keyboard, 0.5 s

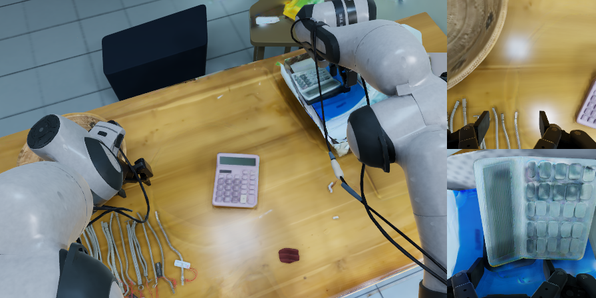R 346 980 801, 18 97 -17, -30 22 93, 78. L -215 934 437, 26 95 15, 90 -30 32, 66. Camera 1039, 0 86 51, 100 0 0

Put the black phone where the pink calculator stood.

R> x28 L> d72 f5 s3 k2 e5 j5
